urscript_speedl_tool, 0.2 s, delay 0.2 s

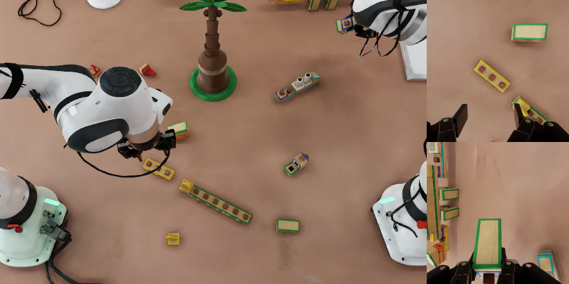R 394 860 756, -20 90 38, 18 42 -89, 32. L -174 884 348, 1 100 0, 98 -1 22, 65. Camera 1048, -2 92 40, 100 2 0

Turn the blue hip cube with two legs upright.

speedl(in_tool([0.038, 0.132, 0.032, -0.11, -0.46, 0.57]), a=5) # right
rq_move(255) # right
speedl(in_tool([0.000, 0.000, 0.000, 0.00, 0.00, 0.00]), a=5) # left
rq_move(71) # left
